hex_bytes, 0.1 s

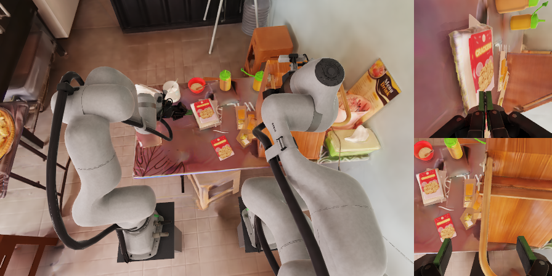R 256 692 545, -4 87 49, 100 0 8, 85. L -119 1031 714, 85 47 25, 45 -88 13, 0. Camera 1103, -2 88 47, 100 2 0

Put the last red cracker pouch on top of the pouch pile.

8008008008008008000016F788F8A295A793861FFF
